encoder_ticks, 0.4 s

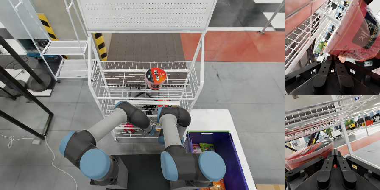R joints -181 32 66 -282 -106 17, 536 -195 561, 95 -30 8, -26 -91 -31, 1. L joints -213 30 45 -255 -105 62, 633 -77 562, 67 -75 -1, -36 -31 -88, 1. Camera -112 37 1817, 54 2 -84, 1 -100 -1
-11,2413,2796,-1166,836,2241,1,-372,2385,2565,-848,848,2756,1

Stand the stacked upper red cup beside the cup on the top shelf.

-14,2403,2840,-1197,897,2227,0,-391,2372,2658,-931,913,2732,1
